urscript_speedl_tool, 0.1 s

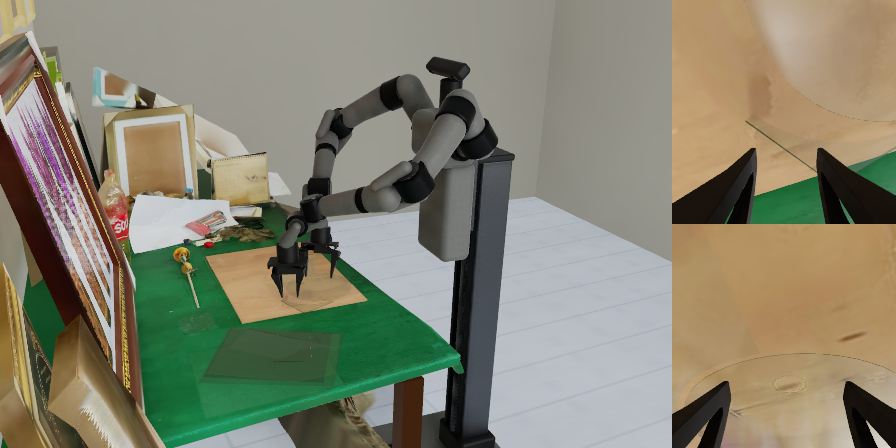R -50 801 1784, -5 97 -25, 99 1 -14, 70. L -122 784 1621, 3 100 -9, 100 -4 -3, 38. Camera 821, 0 34 94, 100 0 0

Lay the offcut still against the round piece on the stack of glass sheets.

speedl(in_tool([0.000, 0.000, 0.000, 0.05, -0.02, 0.01]), a=5) # right
rq_move(51) # right
speedl(in_tool([-0.017, 0.012, -0.004, 0.05, 0.13, -1.42]), a=5) # left
rq_move(150) # left
